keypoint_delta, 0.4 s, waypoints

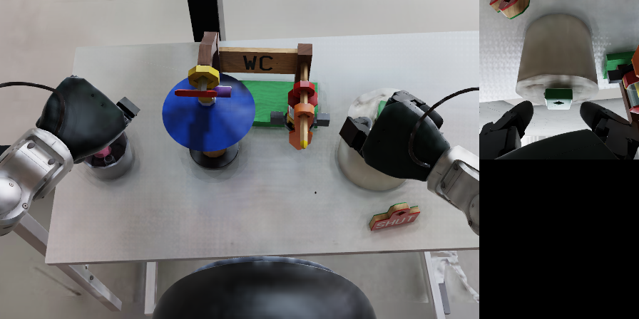R 182 634 368, 17 72 67, -97 0 25, 54, tips -16 52 133, -18 116 130, -50 44 61. L -204 604 341, -12 98 14, 73 -1 68, 38, tips 29 62 122, 32 108 128, 53 42 46. Camera 766, -3 89 46, 100 3 0

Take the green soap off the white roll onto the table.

R503513513507499499495499502t500500500i500499500m500500500 L500500500506501504497501495t500501500
